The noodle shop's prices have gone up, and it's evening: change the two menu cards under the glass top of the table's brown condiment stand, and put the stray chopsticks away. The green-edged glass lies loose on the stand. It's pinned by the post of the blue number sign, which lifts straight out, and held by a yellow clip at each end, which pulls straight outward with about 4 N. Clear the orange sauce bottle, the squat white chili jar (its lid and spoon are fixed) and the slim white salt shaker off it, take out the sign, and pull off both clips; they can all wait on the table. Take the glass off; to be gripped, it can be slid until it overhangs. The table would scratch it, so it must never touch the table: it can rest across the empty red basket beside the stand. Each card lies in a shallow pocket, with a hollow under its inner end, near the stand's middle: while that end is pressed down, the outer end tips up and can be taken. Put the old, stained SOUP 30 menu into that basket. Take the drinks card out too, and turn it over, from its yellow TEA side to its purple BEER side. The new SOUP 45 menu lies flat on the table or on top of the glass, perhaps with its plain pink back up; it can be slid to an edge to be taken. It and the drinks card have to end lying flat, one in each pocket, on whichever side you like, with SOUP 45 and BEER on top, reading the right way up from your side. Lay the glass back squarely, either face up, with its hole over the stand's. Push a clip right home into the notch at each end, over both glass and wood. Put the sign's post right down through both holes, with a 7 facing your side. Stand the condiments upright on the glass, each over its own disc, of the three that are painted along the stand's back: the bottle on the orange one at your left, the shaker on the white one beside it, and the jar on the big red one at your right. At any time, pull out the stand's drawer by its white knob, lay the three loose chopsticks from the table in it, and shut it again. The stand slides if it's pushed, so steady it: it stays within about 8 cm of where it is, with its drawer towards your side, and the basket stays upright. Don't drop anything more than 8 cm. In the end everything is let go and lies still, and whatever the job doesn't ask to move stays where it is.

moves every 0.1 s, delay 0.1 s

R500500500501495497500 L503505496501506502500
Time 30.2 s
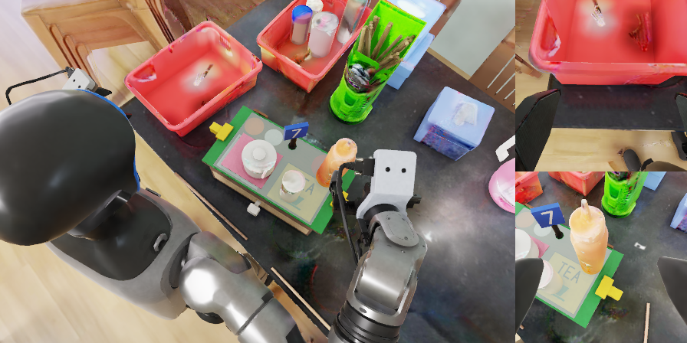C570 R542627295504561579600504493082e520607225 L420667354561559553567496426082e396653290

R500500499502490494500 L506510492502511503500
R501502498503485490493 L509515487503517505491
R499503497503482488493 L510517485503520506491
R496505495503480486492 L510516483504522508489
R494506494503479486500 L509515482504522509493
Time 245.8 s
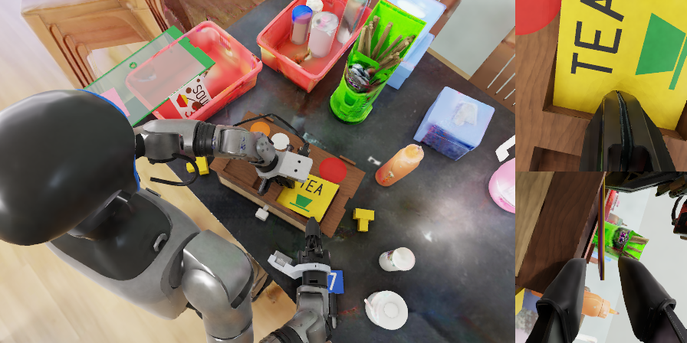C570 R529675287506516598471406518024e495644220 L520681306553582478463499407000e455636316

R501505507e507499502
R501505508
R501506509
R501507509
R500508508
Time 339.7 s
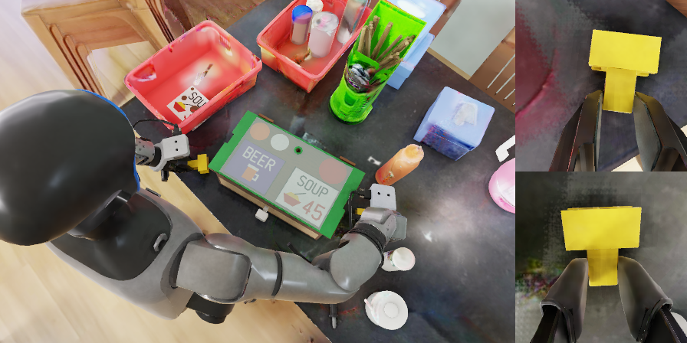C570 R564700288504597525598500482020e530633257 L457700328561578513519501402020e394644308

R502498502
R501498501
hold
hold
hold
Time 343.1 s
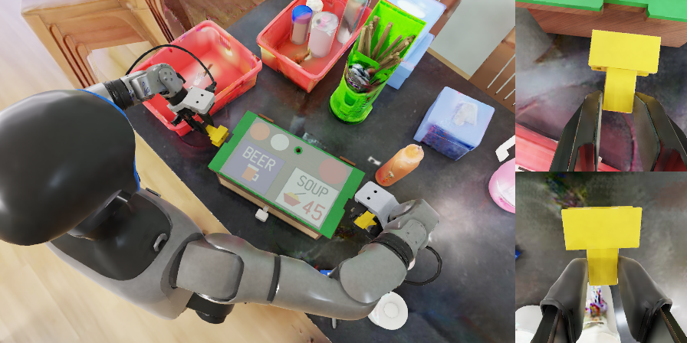C570 R562683284487599511573502568020e532622252 L470683344552579468454494411020e414636329

R494499507500493502490 L505491505502500497490
R494499507500493501490 L504492505502500497490
R497500504499496500490 L504492505502500497490
R497500502 L504492505502500497490
L504492505502500497490
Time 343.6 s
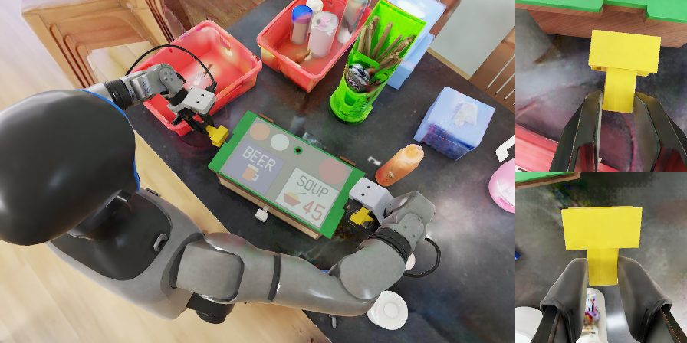C570 R560682286485598510567503574020e533622253 L470683344552579467454494411020e414636329

L504492505502500497490
L504492504
L503494503
L502496502
L501497502
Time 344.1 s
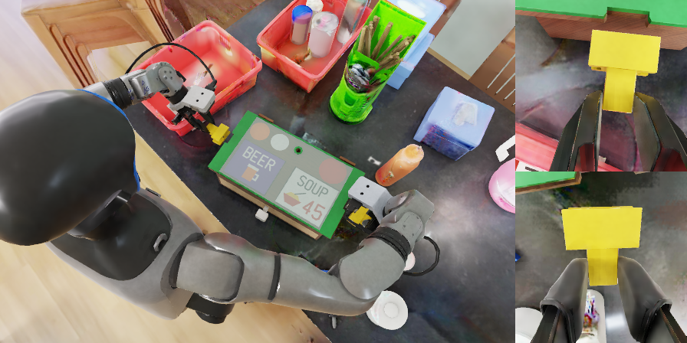C570 R559682287484598509566503575020e533622253 L471682344554578468454496412020e414636329

L501497502
L501497502
L501497502
L501497502
L501497502
L501498501
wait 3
R499500503500498500490 L501499499500500501490
R498500506500496501490 L503499497
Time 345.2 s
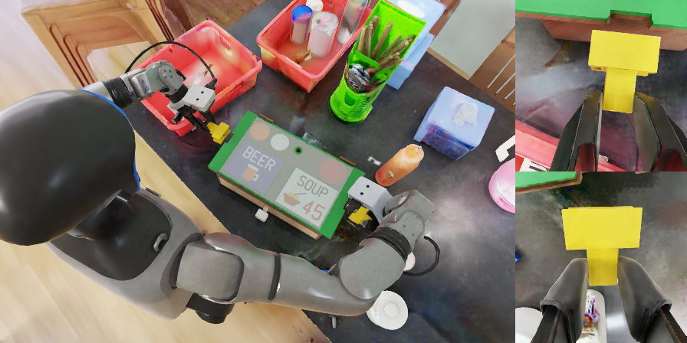C570 R559682287484598509566504575020e533622253 L471681345554578469454497411020e414636330

R497500508500494501490 L504499496501500502490
R496501507500493501490 L504500495
R497501504500495500490 L503500496501501502490
R498501503 L501501498
R498501502 L500501498
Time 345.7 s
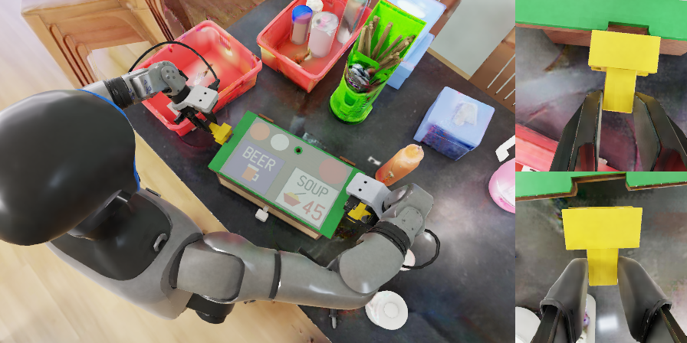C570 R559682289483598508562504579020e533623255 L473680344553579470454497411020e415635330

R498501502 L500502498
R498501502 L500502498
R498501502 L500502499
R498501502 L500502499
R498501502 L500502499
R498502501 L500502499
R498501501 L500502499
R498501501
R498501501
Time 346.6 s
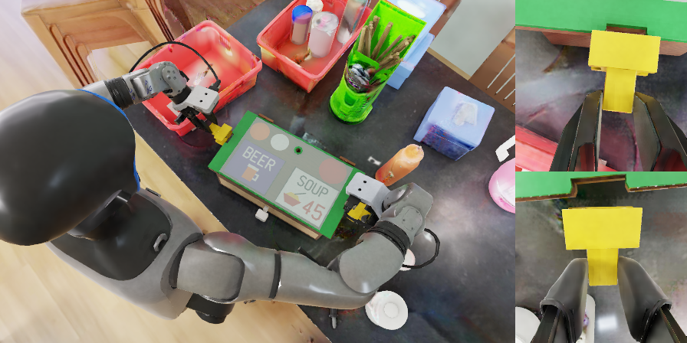C570 R559682289483598508561504579020e533623255 L473680343552580470453497412020e415635330

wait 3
R499500500 L500501500
R498500499499499501490 L501501500501499499490
hold
hold
R498499502500498500490 L501501498
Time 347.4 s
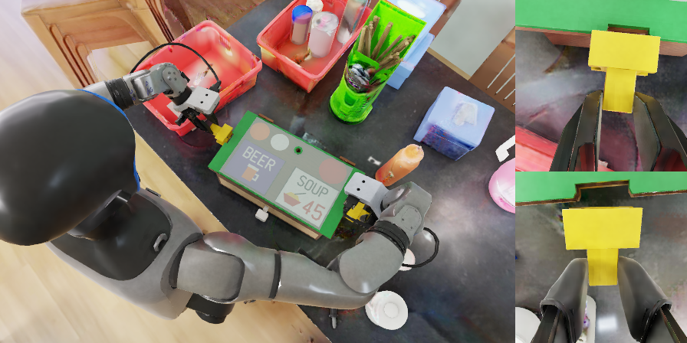C570 R558682289483598508560505580020e533623255 L473681343553580471454498411020e415635330

R497499504500497500490 L503501497
R495500505500496500490 L504500497
R495500505500496500490 L505500496
R496500503500497500490 L504500497
R498500502 L503500498
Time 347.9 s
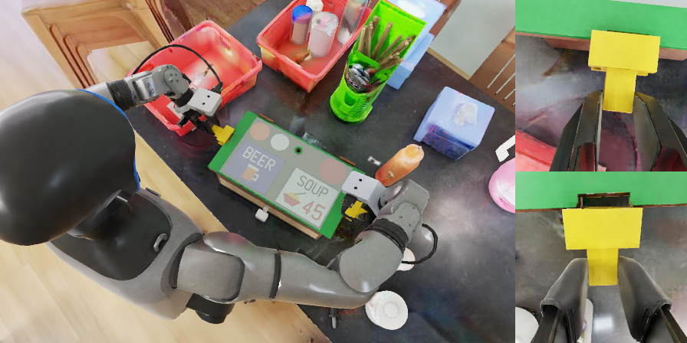C570 R557681290482598507557505582020e533623256 L474681343553580471454498411020e415636330

R498500502
R498500502
R498500501
hold
hold
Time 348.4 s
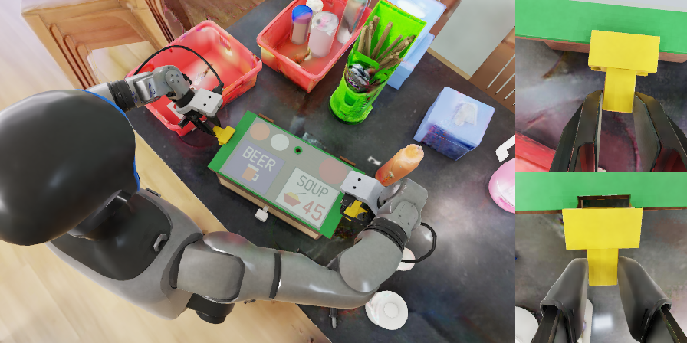C570 R557681290483598506557505582020e533623256 L475681342553580471454498411020e416636330

hold
R500500501 L502498499500502501490
L503498497500503502490
L505497495499503501490
L507497493
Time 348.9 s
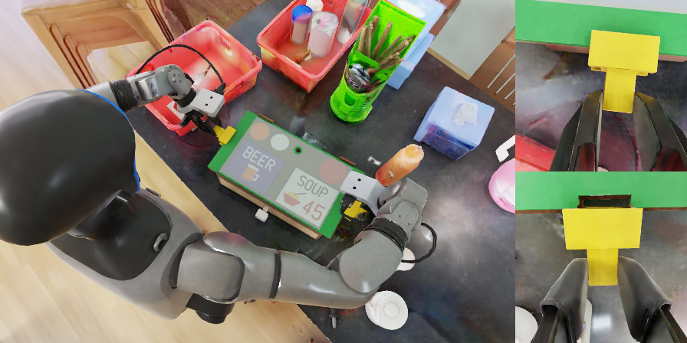C570 R557681290483598506556505583020e533623256 L475681342551581471453498412020e417636330

R497500503 L510497491498502498490
R494501506501499501490 L512496489498503497490
R492501508502498501490 L514496488498504496490
R489501509503497502490 L515495488498504495490
R489501509503497502490 L515495488498504495490
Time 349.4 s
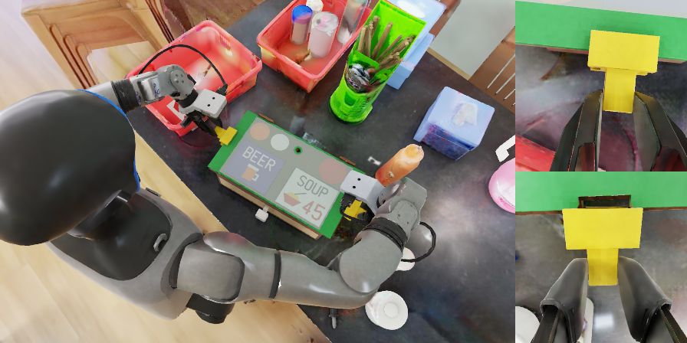C570 R557681290484598506557505582020e533623255 L476681342550582471453497412020e417636330

R487501511503497503490 L514495489498504495490
R485502513503496504490 L514495489498504495490
R484502514504495504490 L514495489498504495490
R483502516505494505490 L514495489498504495490
R480503518505494505490e500499505 L514495489499504495490
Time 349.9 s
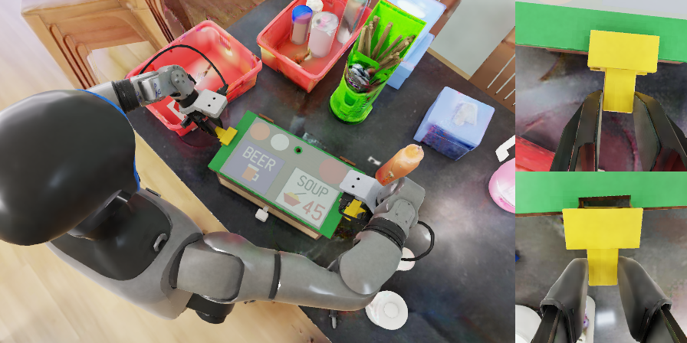C570 R557681290485599505559505581020e533622255 L476681341550582470453496412020e418636330

R479503519505494506490e500499505 L514495489499504495490
R479503519506494506490 L514495489499504495490
R480503518506494506490 L514495489498504494490
R480503518507494506490 L514495489498504494490
R481503518506494507490 L514495489498504494490
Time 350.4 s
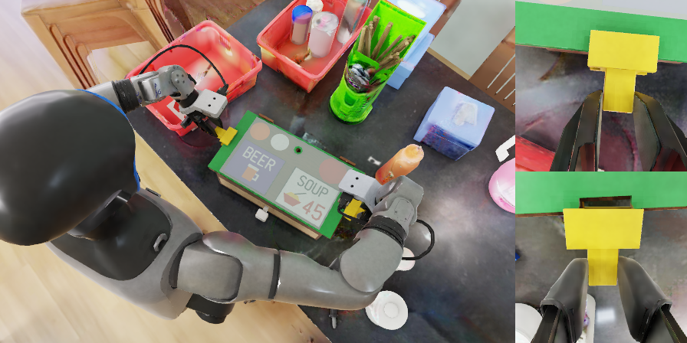C570 R556681290486599504559505581020e533621255 L476681341549582470454496411020e418636330

R480503519506494507490 L514495489498504494490
R481503518506494507490 L514495489499504494490
R481503518506494506490 L514495489499504494490
R481502518506494506490 L514495489498504494490
R481503518506494506490 L514495489498505494490
R481503518506494506490 L514495489498504494490
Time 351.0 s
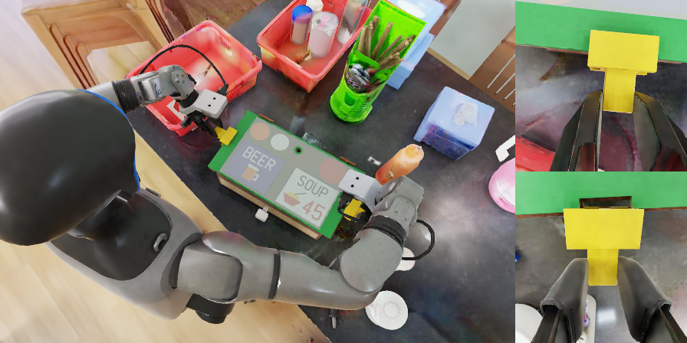C570 R556681290486599504559505581020e533621255 L476681341549582470454496412020e418636330

R481502518506494506490 L514495489499504495490
R481502518507494506490 L514495489499504495490
R481503518507493506490 L514495489499504495490
R480503519507493506490 L514495489499504494490
R481503518506494506490 L514495489499504494490
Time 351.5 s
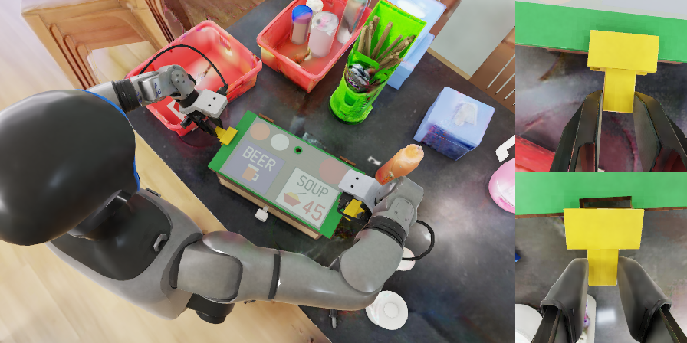C570 R556681290486599504559505581020e533621255 L476681341549582470454496411020e418636330

R500500500500500500490 L500500500500500500490
hold
R497501502 L502500498
R498501502 L502500498
R497501503 L502499498
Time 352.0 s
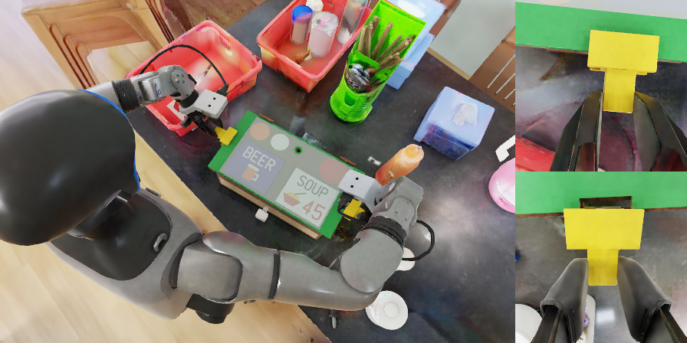C570 R556681290486599504559505581020e533621255 L476681341549582471453496412020e418635330

R495501506502498502490 L505498496499501499490
R492500509503497502490 L508497493499503498490
R490500512504496503490 L511496491499504498490
R487500515505495504490 L513495490499505497490
R485500517506494505490 L515494488499506496490
R484500519507493505490 L516494487499506495490
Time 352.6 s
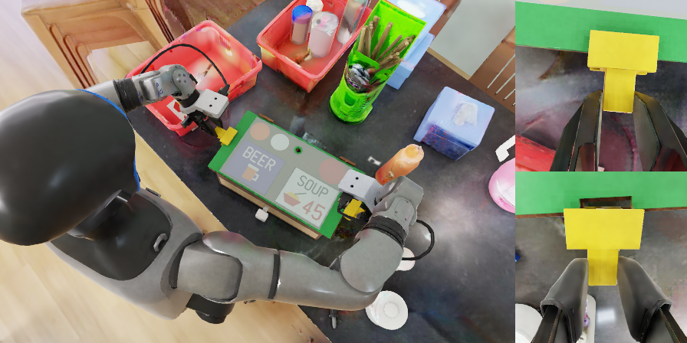C570 R556681290486599504559505581020e533621255 L476681341547583471453495412020e418635331

R482499521507493505490 L518493486499506494490
R481499523508492506490 L517493486499506494490
R479499525509491506490 L517493486499506494490
R478499527509490507490 L517493486498506494490
R478499526509491507490 L517493486498506493490
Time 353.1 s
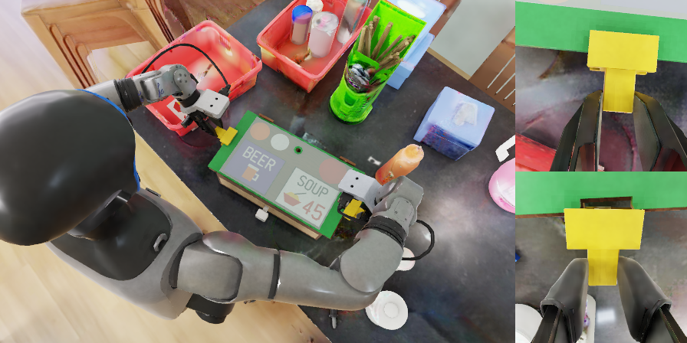C570 R556681290486599504559505581020e533621255 L476681341546584471453495412020e419635331

R479498526509491506490 L517494486498506493490
R479499525509491506490 L517493486498506493490
R479500522507492506490 L517493486498506493490
R479500521507492506490 L517493486498506493490
R479500521507492506490 L517493486498506493490
R479500521507492506490 L517493486498506493490
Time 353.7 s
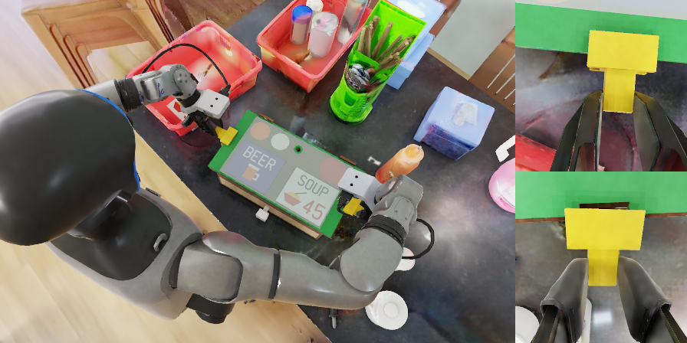C570 R556681291486599506558504582020e533621255 L476681341546584471453495412020e419635331

R479500521507492507490 L517493486498506493490
R479500521507492507490 L517493486498506493490
R479500521507492507490 L517493486498506493490
R479500521507493507490 L517493486498506493490
R479500521507493506490 L517493486498506493490
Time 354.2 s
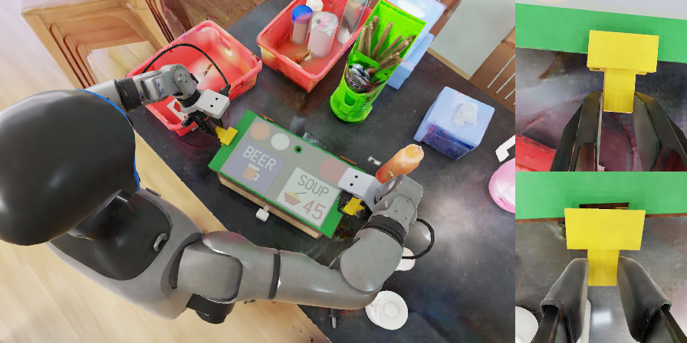C570 R556681292486599506557503582020e533621255 L476681341546584471453495412020e419635331

R479500521507493506490 L517493486498506493490
R479500521507492507490 L517493486498506493490
R479500521507492507490 L517493486498506493490
R500500500500500500490 L500500500500500500490
hold
R497501502 L502499498
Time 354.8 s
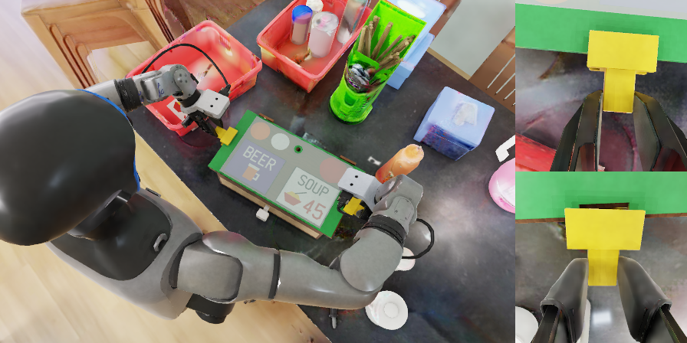C570 R556681292486599506557503582020e533621255 L476681341546584471453496412020e419635331

R498501502 L502499498
R497501503 L503499498
R495500505502498502490 L506498496499502499490
R492500508502497503490 L508497493499503498490
R490500511503496503490 L511496492499504497490
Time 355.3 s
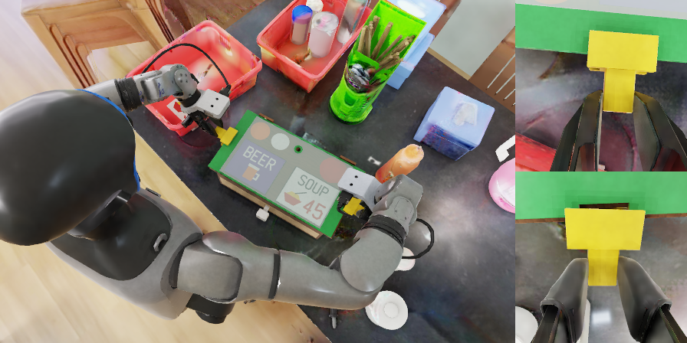C570 R556681292486599506557503582020e533621255 L476681341545584471453495412020e419635331

R488500513504495504490 L513495490500505496490
R488500513504495504490 L512495490500505496490
R486500515504494504490 L514494489500505496490
R484500517505493505490 L517493487499506495490
R483500518505493505490 L518493486499506495490
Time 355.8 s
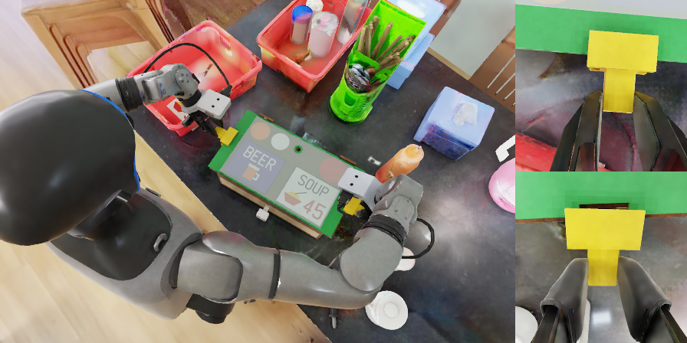C570 R556681292486599506557503582020e533621256 L476681341544585472452495412020e420634331

R481500519506492506490 L517493487499506494490
R479500521506491506490 L515493488498506494490
R478499522507491507490 L515493488498506494490
R479499521507491506490 L515493488498506494490
R479499520507491507490 L515493488499506494490
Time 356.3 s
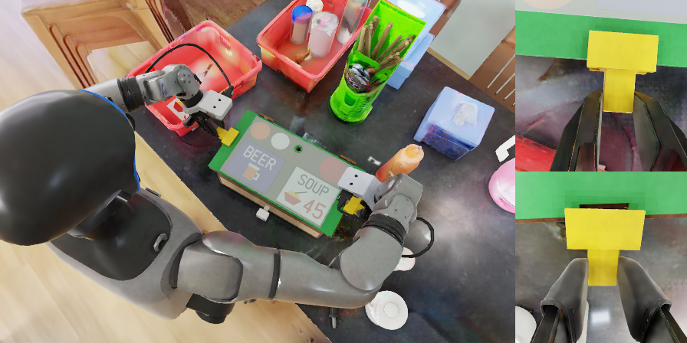C570 R556681292486599506557503582020e533621256 L477681341544585471452495413020e420634331

R479499520507492507490 L515493488499506494490
R479499520507492507490 L515493488499506494490
R479499520506492507490 L515493488499506494490
R479499520506492507490 L515493488499506494490
R479499520506492507490 L515493488499505494490
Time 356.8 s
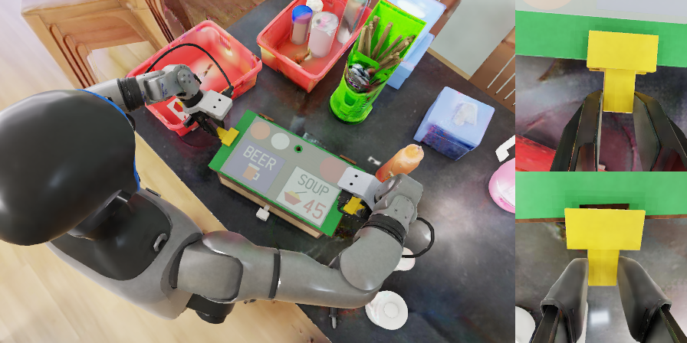C570 R556681292486599506556503583020e533621256 L477681341544585471452495413020e420634331

R479499520506492506490 L515493488499506494490
R479499520506492506490 L515493488498506494490
R479499520506492507490 L515493488498506494490
R479499520507492507490 L515493488498506494490
R479499520507492507490 L515493488499505494490
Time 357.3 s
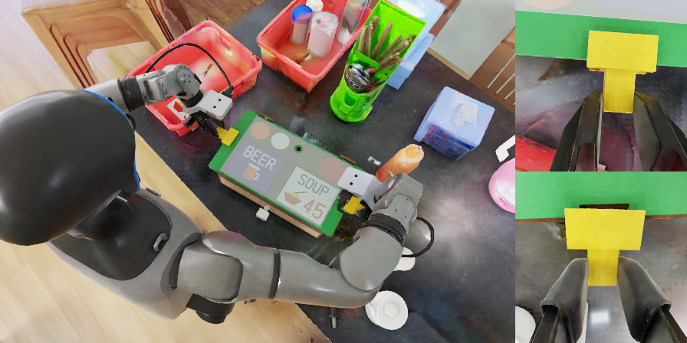C570 R556681292486599506556503583020e533621256 L477681341543585471452495413020e420634331

R479500520506492507490 L515493488499505494490
R479500520506492507490 L515493488499506494490
R479499520506492507490 L515493488498506494490
R500500500500500500490 L500500500500500500490
hold
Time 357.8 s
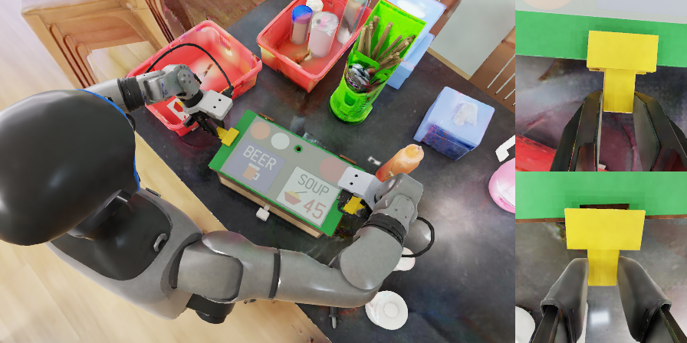C570 R556681292486599506556503583020e533621256 L477681341543585471452495413020e420634331

R497501503 L502499498
R498500502 L502499498
R497500502 L503499498
R495500505501498502490 L505498496499502498490
R492500508502497502490 L507497494499503498490
R490500510503496503490 L510496492499504497490
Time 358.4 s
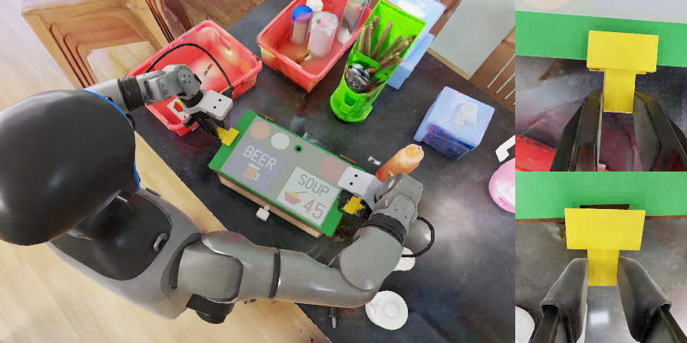C570 R556681292486599506556503583020e533621256 L477681341543586472452495413020e420634331

R488500513504495504490 L511495491499504496490
R486500515505494504490 L513494490499505495490
R484500516505494505490 L515493489499506495490
R483500517505494505490 L515493488499506495490
R482500519506493506490 L515493488499506494490
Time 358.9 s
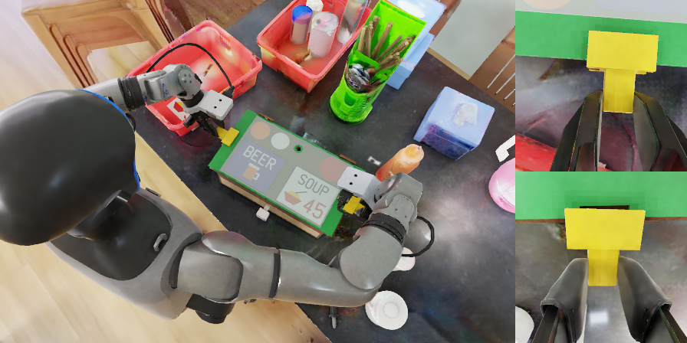C570 R556681293485599506555503584020e533621256 L477681341542586472451496413020e421634331

R484499517505494505490 L513493489498505495490
R485499516505494505490 L512493489498505495490
R485499516505495504490 L512493489498505495490
R485499516505495504490 L512493490498505495490
R485499516506495504490 L512493490498505495490
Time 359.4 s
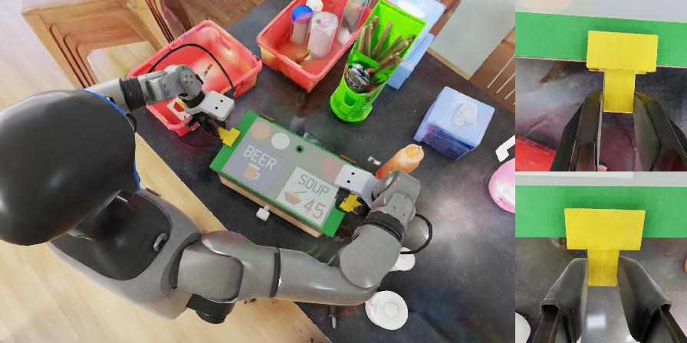C570 R555681294484599506553503584020e533622257 L478681341543586472451496413020e421634331

R485499516506494505490 L512493490498505495490
R485499516506494505490 L512493490498505495490
R485500515505495505490 L512493490498505495490
R485499515505495505490 L512493490498505495490
R485499515505495505490 L512493490498505495490
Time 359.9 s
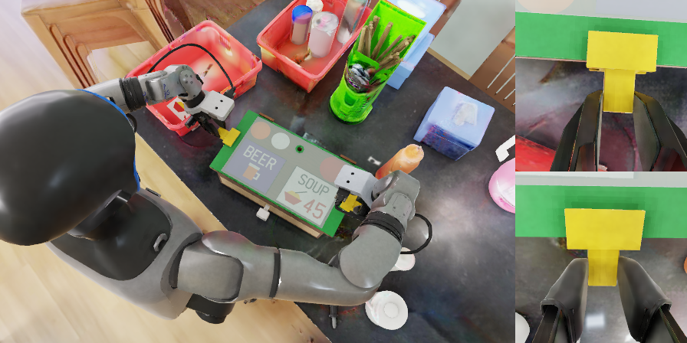C570 R555681294484599507553503585020e533621257 L478681341543586472451496413020e421634331

R485500515505495505490 L512493490498505495490
R485500516505495505490 L512493490498505495490
R485499516505495505490 L512493490499505495490
R485499515505495505490 L512493490499505495490
R485499515505495505490 L512493490499505495490
R485499516506495505490 L512493489498505495490
R485500515506495505490 L512493489498505495490
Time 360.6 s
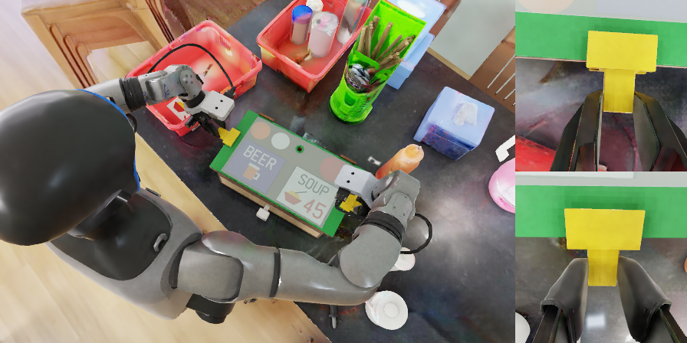C570 R555681294484599506553503585020e533622257 L478681341543586472451496413020e421634331

R500500500500500500490 L500500500500500500490
hold
L502499498
L502499498
R499500502 L502499498
R499500502 L502499498
R499500502 L502499498
R499500502 L502499498
R499500502 L502499498
R499500502501500500521 L502499498499501499521
R499500501501500500521 L502499498499501499521
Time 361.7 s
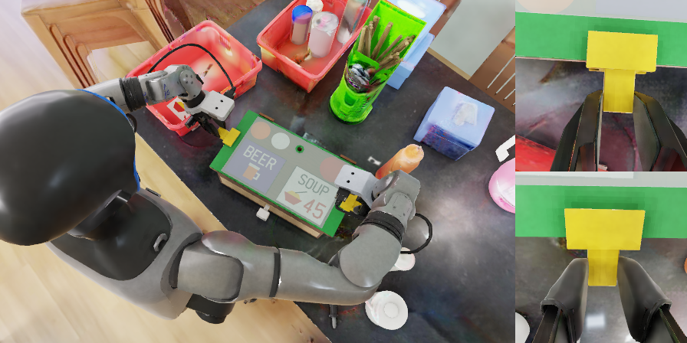C570 R555681294484599506553503585022e533622257 L478680341542586472451496413022e421634331

R499500501500500500515 L501500499499500500515
hold
R502499498
R502500497
R502500497
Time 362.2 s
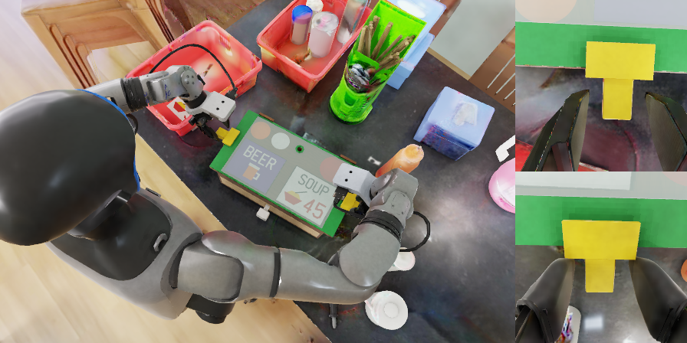C570 R554681295483598507552503585039e533621257 L479680340543586471450496414039e421634332

R505483496 L493485504
R507466495 L487470508
R501460492497503495500 L481463506500495497500
R493463488493505490500 L479465502499491493500
R487475486490507486506 L476473497498486490500
